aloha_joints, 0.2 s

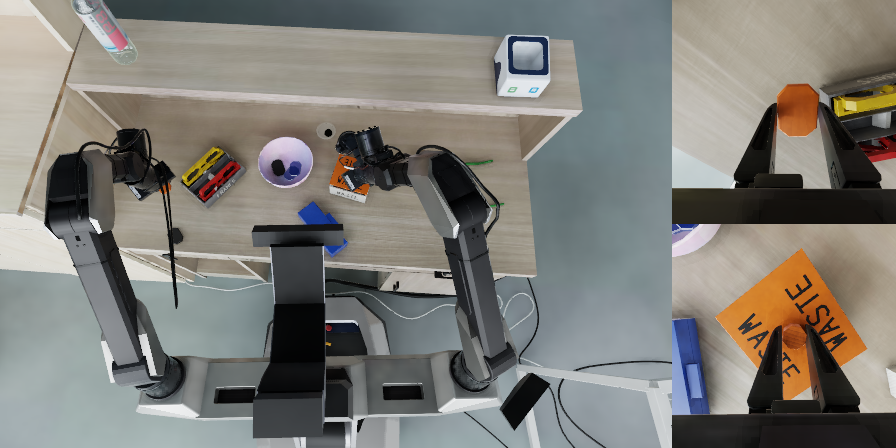R joints 27 130 -85 -1 -2 -13, 464 -97 87, 42 30 -86, 57 -82 0, 18. L joints 9 124 -79 12 2 -29, 445 420 75, 28 12 -95, 59 -80 7, 33. Camera 30 -49 1002, 30 0 -95, -2 -100 -1
[0.157, 2.172, -1.371, 0.202, 0.040, -0.505, 0.31, 0.467, 2.270, -1.476, -0.024, -0.043, -0.227, 0.17]

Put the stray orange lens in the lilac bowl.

[0.095, 2.147, -1.365, 0.201, 0.051, -0.497, 0.00, 0.468, 2.273, -1.475, -0.025, -0.043, -0.227, 0.00]
